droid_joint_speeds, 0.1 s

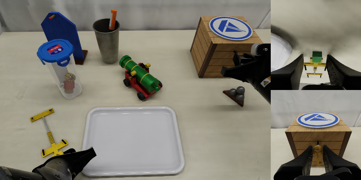R joints -3 104 -29 -4 -56 1, 424 -296 133, 96 4 -26, 4 -100 0, 19. L joints -72 100 -24 53 40 28, 160 182 16, 46 28 -84, -54 84 -1, 42. Camera 20 10 484, 63 -1 -78, 1 -100 2

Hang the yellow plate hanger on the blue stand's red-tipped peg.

[0.01, 0.00, 0.00, 0.01, 0.00, 0.00, 0.92, 0.01, 0.01, -0.01, 0.01, 0.00, -0.01, 1.00]
